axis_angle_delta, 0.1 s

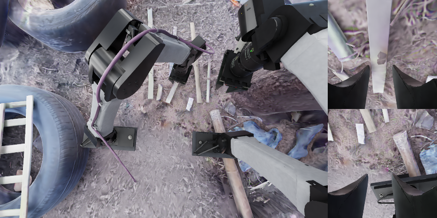R 197 -190 230, 13 -4 -99, -23 -97 1, 36. L 286 -43 25, 11 -2 -99, -32 -95 -1, 35. Camera 45 -15 639, 16 5 -99, 6 -100 -4

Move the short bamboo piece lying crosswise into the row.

right position: 0.0 0.0 0.0; rotation: 0.49 0.69 -0.53 0.1; gripper: 3.7
left position: 0.6 -0.4 1.2; rotation: 0.93 0.35 0.07 0.4; gripper: 3.6
